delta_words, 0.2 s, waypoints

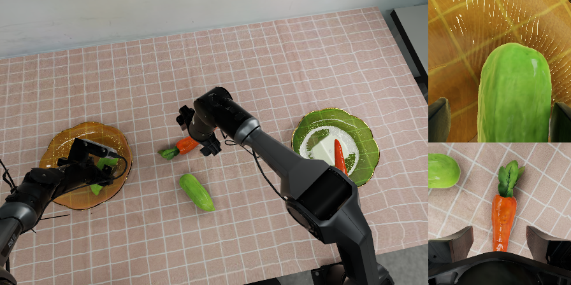R -39 700 264, -21 98 5, -63 -18 76, 73. L -295 732 196, 17 88 44, 94 -1 -35, 64. Camera 767, 2 94 34, 100 -2 0

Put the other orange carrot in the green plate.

R left 8 down 28 away 4 tipaway 0 close 1 L right 11 up 32 near 5 cw 1 open 1
